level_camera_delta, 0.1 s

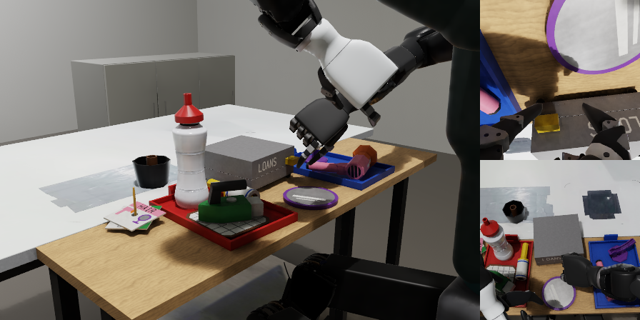R 141 296 934, -40 87 29, -69 -8 -72, 39, tips 21 67 204, 17 124 203, 3 69 135, -20 76 137, -43 84 138. L 198 151 766, 27 74 62, 67 32 -67, 60, tips 4 74 186, 9 154 181, 20 97 133, 42 104 129, 65 111 125. Camera 349, 0 29 96, 100 0 0

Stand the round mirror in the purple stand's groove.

R500503483484507494507t500500500i500500500l500500500 L500500500500500500502t500501500i500499500l500500500
